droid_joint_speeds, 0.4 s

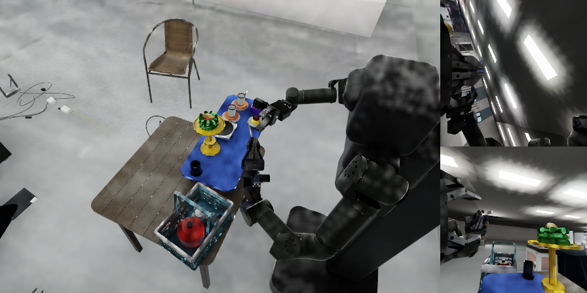R joints -11 -48 26 -90 -124 52 30, 412 -126 352, 31 92 23, 12 20 -97, 69. L joints -17 30 -55 -79 39 -63 -26, 393 29 392, 27 -75 61, -85 -48 -22, 5. Camera 228 750 1192, 26 -60 -75, -92 -39 0

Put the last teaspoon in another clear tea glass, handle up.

[-0.02, 0.05, 0.02, -0.04, -0.03, -0.05, -0.09, 0.35, 0.00, 0.00, 0.00, 0.00, 0.00, 0.00, 0.00, 1.00]
